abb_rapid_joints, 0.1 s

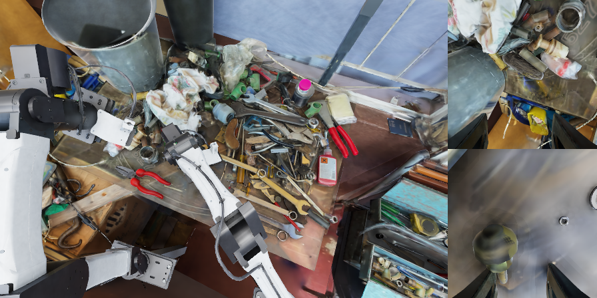R joints 51 151 139 -76 2 97, 326 162 14, 4 0 -100, -72 -70 -3, 42. L joints 20 89 103 -76 0 117, 330 354 297, 45 18 -88, -89 15 -43, 52. Camera 154 0 753, 36 11 -93, 28 -96 -1
T_ROB_R: MoveAbsJ [50.7,151.1,138.5,-75.8,1.7,96.6], vmax, fine, tool0;
T_ROB_R: g_MoveTo 41.6;
T_ROB_L: MoveAbsJ [20.3,88.7,103.5,-76.1,-0.3,116.6], vmax, fine, tool0;
T_ROB_L: g_MoveTo 51.9;

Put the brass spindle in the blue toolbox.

T_ROB_R: MoveAbsJ [49.5,150.5,138.4,-74.9,3.9,95.3], vmax, fine, tool0;
T_ROB_R: g_MoveTo 41.9;
T_ROB_L: g_MoveTo 52.1;
